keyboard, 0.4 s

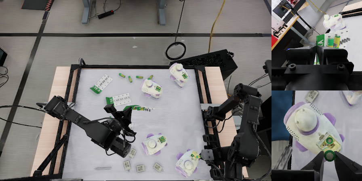R 323 833 39, -37 93 -2, -3 1 100, 13. L -22 718 238, 53 26 81, 54 62 -56, 1. Camera 1031, 0 91 42, 100 -1 0

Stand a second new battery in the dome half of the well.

R> a6 f5 s3 q1 x13 L> x1
